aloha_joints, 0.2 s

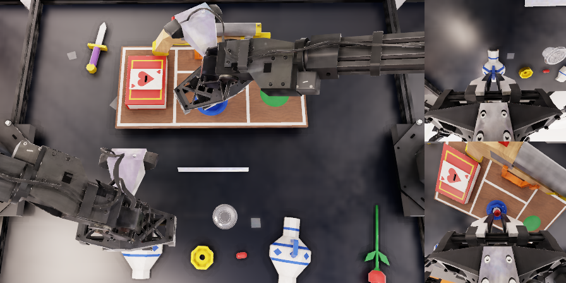R joints -13 25 1 -14 55 57, 147 1 76, 22 13 -97, 47 -88 -1, 17. L joints -17 9 29 -13 50 -98, -133 138 54, -18 0 -98, -2 -100 0, 8. Camera -131 -2 693, 27 1 -96, 0 -100 -1
[-0.293, 0.159, 0.506, -0.227, 0.866, -1.702, 0.13, -0.222, 0.428, 0.016, -0.244, 0.965, 0.987, 0.28]

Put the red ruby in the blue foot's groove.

[-0.293, 0.159, 0.506, -0.227, 0.866, -1.702, 0.00, -0.217, 0.430, 0.023, -0.247, 0.953, 0.995, 0.03]
